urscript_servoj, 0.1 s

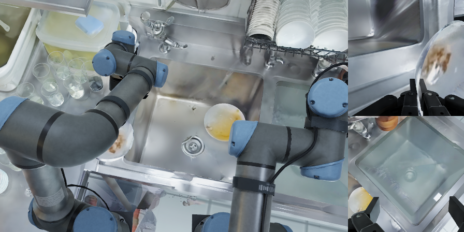R joints -97 -55 -111 -84 69 44, 282 -448 795, 27 -40 -87, -82 -57 0, 88. L joints 72 -73 105 -88 -93 87, 407 181 474, -55 12 -83, -80 21 56, 6. Camera -113 -48 1632, 42 2 -91, 4 -100 0
servoj([-1.6943, -0.9574, -1.9315, -1.4724, 1.2022, 0.7615]) # right
rq_move(0) # right
servoj([1.2651, -1.2791, 1.8314, -1.5274, -1.6220, 1.5117]) # left
rq_move(239) # left

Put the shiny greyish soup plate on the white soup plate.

servoj([1.3221, -1.3493, 1.8408, -1.4885, -1.4438, 1.7516]) # left
rq_move(255) # left
